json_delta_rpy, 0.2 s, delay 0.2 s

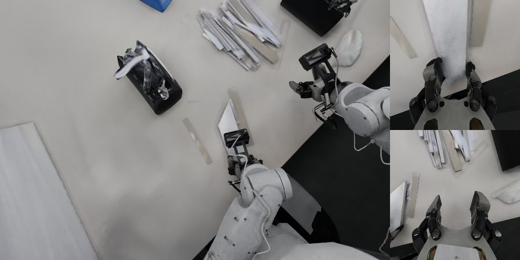R 272 -436 115, 59 -16 -79, -26 -97 0, 73. L 212 -140 23, 19 -11 -98, -51 -86 0, 51. Camera 350 -67 853, 5 -5 -100, -70 -71 0

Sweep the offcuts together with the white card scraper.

{"right": {"grip": 0.60}, "left": {"position": {"x": 5.5, "y": 19.2, "z": 1.2}, "rotation": {"roll": 0.2, "pitch": -0.3, "yaw": 1.4}, "grip": 0.37}}
